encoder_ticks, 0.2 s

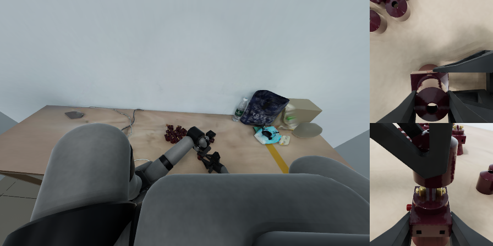R joints 33 26 -10 -96 1 -26 -31, 395 -61 36, 69 70 -18, 71 -71 0, 33. L joints -3 14 -46 -113 11 81 2, 405 -51 99, 23 -27 -94, -75 -66 0, 28. Torso joints 708. Base. Camera 62 60 702, 69 0 -72, 0 -100 0
2422,2342,1934,955,2056,1749,1698,33,2017,2209,1526,760,2178,2969,2074,28,708,0,0,2048

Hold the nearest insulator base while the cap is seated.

2422,2342,1935,955,2056,1750,1697,27,2018,2209,1524,767,2175,2961,2074,22,708,0,0,2048
